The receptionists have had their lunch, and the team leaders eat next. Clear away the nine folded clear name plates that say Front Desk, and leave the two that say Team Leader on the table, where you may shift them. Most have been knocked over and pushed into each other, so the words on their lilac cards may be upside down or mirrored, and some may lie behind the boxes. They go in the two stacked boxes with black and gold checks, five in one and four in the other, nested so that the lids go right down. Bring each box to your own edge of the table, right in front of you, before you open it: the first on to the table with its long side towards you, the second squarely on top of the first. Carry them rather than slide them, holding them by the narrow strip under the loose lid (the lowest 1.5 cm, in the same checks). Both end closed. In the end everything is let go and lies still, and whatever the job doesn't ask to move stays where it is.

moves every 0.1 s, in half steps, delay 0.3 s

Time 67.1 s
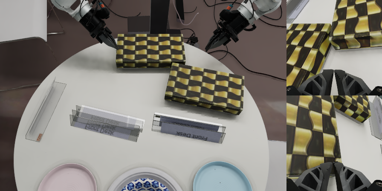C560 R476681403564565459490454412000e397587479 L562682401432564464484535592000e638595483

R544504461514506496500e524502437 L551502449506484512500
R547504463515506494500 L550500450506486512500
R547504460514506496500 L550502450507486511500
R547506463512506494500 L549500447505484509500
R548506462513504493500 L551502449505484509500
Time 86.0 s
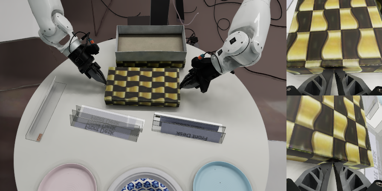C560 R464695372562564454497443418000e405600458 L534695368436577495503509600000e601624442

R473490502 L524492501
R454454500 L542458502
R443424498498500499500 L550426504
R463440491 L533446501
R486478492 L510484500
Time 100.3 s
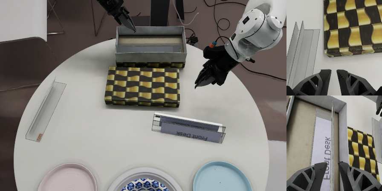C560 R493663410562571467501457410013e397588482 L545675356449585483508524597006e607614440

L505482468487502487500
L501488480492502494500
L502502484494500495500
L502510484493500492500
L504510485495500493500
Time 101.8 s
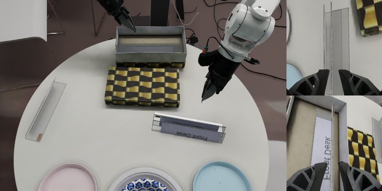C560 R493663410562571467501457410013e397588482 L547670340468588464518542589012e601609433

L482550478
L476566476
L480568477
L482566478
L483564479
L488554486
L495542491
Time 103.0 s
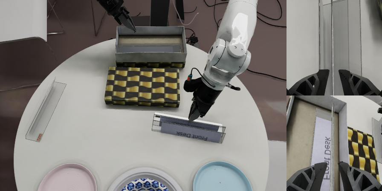C560 R493663410562571467501457410013e397588482 L539692331468588464518543589012e581613427

L501502496500500500494
L501498498
L500496500
L503476510
L504456521
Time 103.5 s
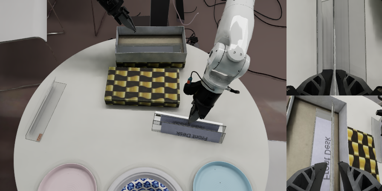C560 R493663410562571467501457410013e397588482 L538695330468587464518543588001e579613427

L498426519
L492408514
L493436502
L494476498
hold
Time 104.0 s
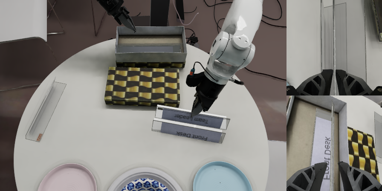C560 R493663410562571467501457410013e397588482 L540685333469588464518542589001e588613428

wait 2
L523500510
L548500517
L563502520
L555500521
L555498521
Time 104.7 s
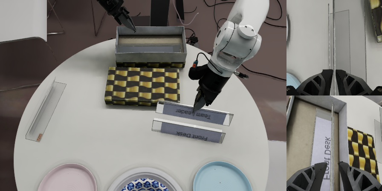C560 R493663410562571467501457410013e397588482 L542679334468587464518543588002e593611430

L555498521
L555506521
L553514520
L548528517
L542540515
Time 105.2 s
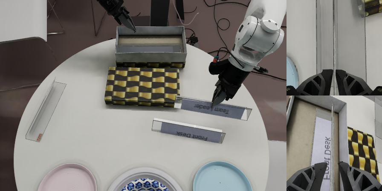C560 R493663410562571467501457410013e397588482 L558679339468588464518543588002e604611436

L531552512
L527558508
L515552504
L503542502
L502526501
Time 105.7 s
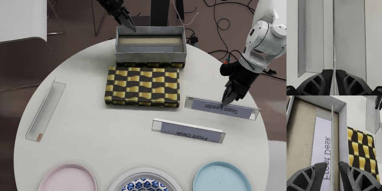C560 R493663410562571467501457410013e397588482 L568688342468587463518544588002e609613440

L502518501
L500508500500500500514
L499504502500500500509
L502502501500500500505
hold
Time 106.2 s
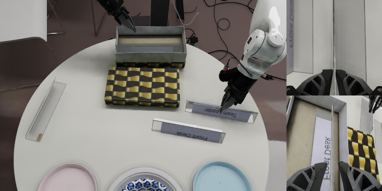C560 R493663410562571467501457410013e397588482 L569695342468587464518543588003e607615440

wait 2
L505490507
L508480512
L518450522
L524426531
L531404535e555478544
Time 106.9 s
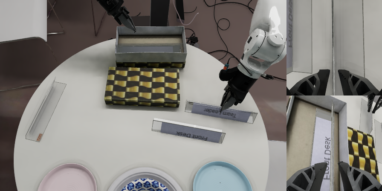C560 R493663410562571467501457410013e397588482 L570694343468588464518543588010e609615441

L529394538e552476544
L517436521
L501480506
L495500503
hold
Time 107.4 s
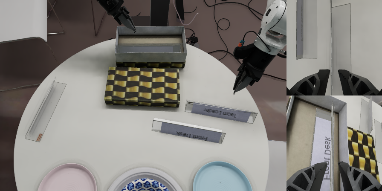C560 R493663410562571467501457410013e397588482 L577675351468588464518543589010e620610449

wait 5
R482500481498500499500 L475498490499498494505
R461500462496500499500 L452498480499496492505
R447502448494504501500 L433494475496498492507
R449502449494504501500 L442494474497496490505
R449504449494502501495 L439494474497496490507
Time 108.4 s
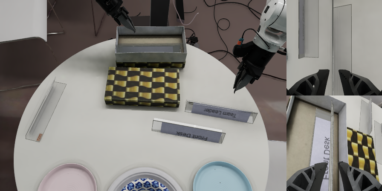C560 R491663408563571467501457410013e397588482 L574674351471588463517543589013e619610449

R449504449494502501495 L441494471497496490505
R451510449494502501500 L444498474497496490507
R455516451493502499500 L443496472497496490505
R455524454 L444496474499496489506
R455532457496502499500 L446494472497496488500
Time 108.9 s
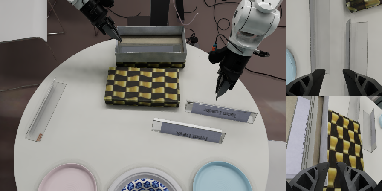C560 R479664396562569463500452412007e397588482 L559674345480590461517543589024e609611439

R458540459 L446496472496494489507
R459546465497502500500 L444496474497494490505
R462546465494502501500 L468498482499498494500
R461548466 L493498492
R477532481 L508500496
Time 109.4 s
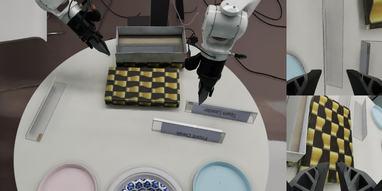C560 R469669385563566458498448415007e397590477 L543673338490590458517543589033e596610431

R478528483497502500500 L505498497
R481530479 L502498497
R477534481 L502498497
R486520489 L502498497
R489518491497500500493
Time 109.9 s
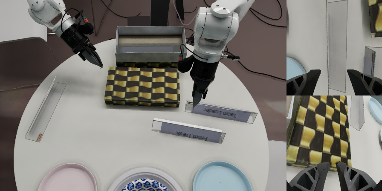C560 R462677378563564455497445417007e399594472 L541673337491590458518543589034e591610428

R490518490497500500493
R488520493
R491516493
R492516494
R492514494498500499500
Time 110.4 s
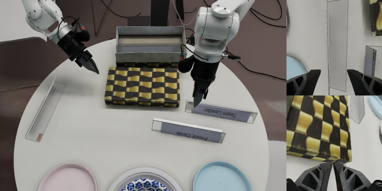C560 R458682374562563454497443418000e400596469 L541673337491590458518543589034e591609428

R492514494e504516498
R494516495
R498508496
hold
hold
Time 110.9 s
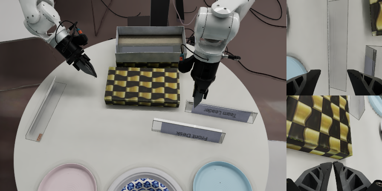C560 R456684373562563453497443418000e401598467 L541673337491590458518543589034e591609428

hold
L497526488
L494552475
L496570476
L500570474
L500566474
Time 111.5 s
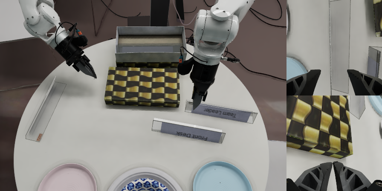C560 R455685372562563454497443418000e401599467 L540675335491590458518543588034e589610428

L500566474
L502556481
L506542487
L507520491500498500484
L505506497500498500484
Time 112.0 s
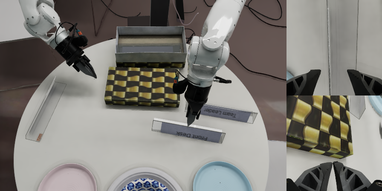C560 R455685372563563454497443418000e401599467 L538691328491590458519543588034e575613426

L504500498500498500491
hold
hold
hold
L500500500500500500488
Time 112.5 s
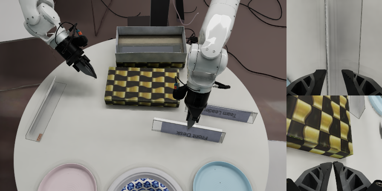C560 R455685372563563454497443418000e401599467 L539695326491590458518543589019e568612425

L500500500500500500488
L500502500500500500495
hold
hold
hold
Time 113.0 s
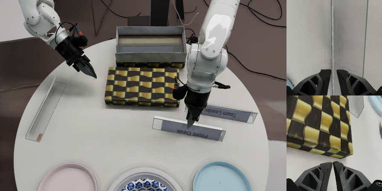C560 R455685372563563454497443418000e401599467 L539695326491590458518543589006e568612425

L499500502500500500493
L500500500500500500493
hold
hold
hold
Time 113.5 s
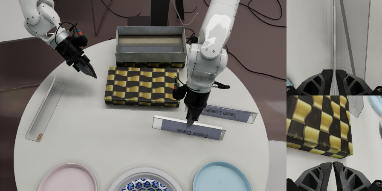C560 R455685372563563454497443418000e401599467 L538695326491590458518543589001e568612425

L502498501
L502496501
L500472500
L497450500
L495418496
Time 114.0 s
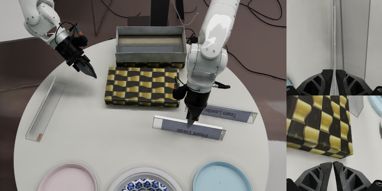C560 R455685372563563454497443418000e401599467 L539695326492590458518543589001e569612425

L492400497
L492432494
L494474495
hold
hold
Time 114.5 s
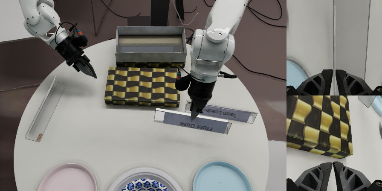C560 R455685372563563454497443418000e401599467 L539680327492591458517542589001e577609424

L491488518500518500499
L484480536500534500499
L484478543500538500499
L481478543500540500499
L481476543500540500499
L482478545500538500499
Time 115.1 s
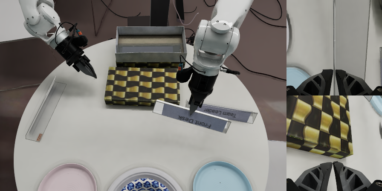C560 R455685372563563454497443418000e401599467 L537676331485590460531543585001e584608425

L482478542499538502499
L484478543499538502499
L485478544498538499499
L484476543498540499499
L482474542500540500499
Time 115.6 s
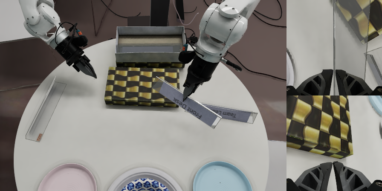C560 R455685372563563454497443418000e401599467 L533671342472590468558543569001e594607428

L485474542500538500499
L485476542498538499499
L486476540497538500499
L485476542499538502499
L488476541500538500499
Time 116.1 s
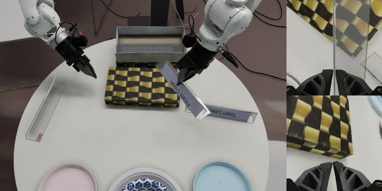C560 R455685372563563454497443418000e401599467 L529666353463590480579543544001e599605430

L485474542498538499499
L486474540498538499499
L485476542500538500499
L486478540500538500499
L485482542498538499499
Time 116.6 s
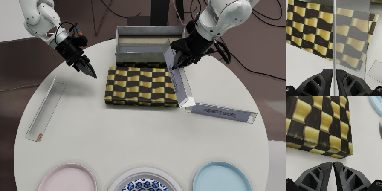C560 R455685372563563454497443418000e401599467 L525660365457590494589543514001e601602430

L484484543497538500499
L485490539499532502499e501472493
L488494531500526500499e501466493
L496498525500522497499
L494498523498520499499
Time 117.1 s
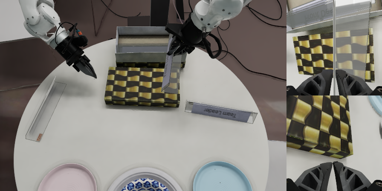C560 R455685372563563454497443418000e401599467 L521656376457590508588544483001e601598429

L498502529500528497499e452292487
L505506535499536494499e419298492
L512508546499542492499e410336497
L521506547499546492499e418376504
L516506556499550492499e432418505
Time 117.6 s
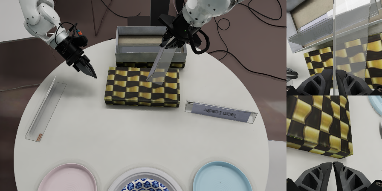C560 R455685372563563454497443418000e401599467 L515655383457589516582546466001e598578427

L508508557499548494499e452456503
L495506552500540497499
L487506548500538500499
L480504551502538501499
L482504552503538500499e457482499
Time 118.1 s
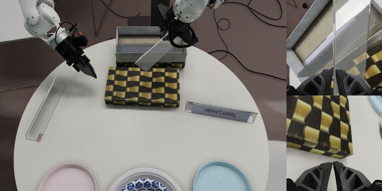C560 R455685372563563454497443418000e401599467 L516657395469590529565543437001e583557426

L482504552500540500499e449472503
L488504547498540499499
L487504548501538498499
L484504549500538500499e447476509
L484504549500538500499e439470513
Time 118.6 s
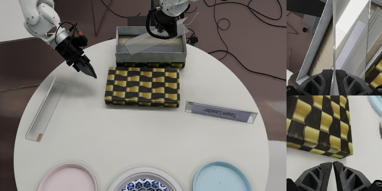C560 R455685372563563454497443418000e401599467 L512658407481590538539543419001e575555425

L492506545500538497499
L493518538498532499499
L491526534500526500499
L494542523500518500499e461514497
L495554516502510501499e465524493
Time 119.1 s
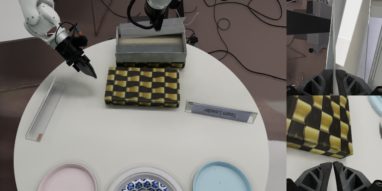C560 R455685372563563454497443418000e401599467 L508660419495590542510543410001e564551427

L502566504
L502570501
L502558501
L502542501
L501526498
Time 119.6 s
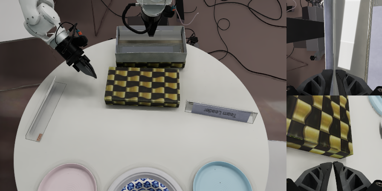C560 R455685372563563454497443418000e401599467 L507672423499590543500543410001e557556425

L500516500
L500508497498500499514
L498504499498500499509
L500502500500500500505
hold
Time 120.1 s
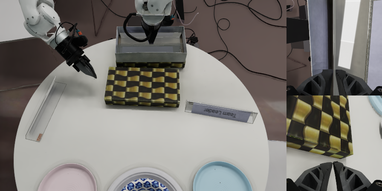C560 R455685372563563454497443418000e401599467 L507680423499590543500543410003e556563423

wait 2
L501490493
L501478486
L499448469
L500424459
L498404448
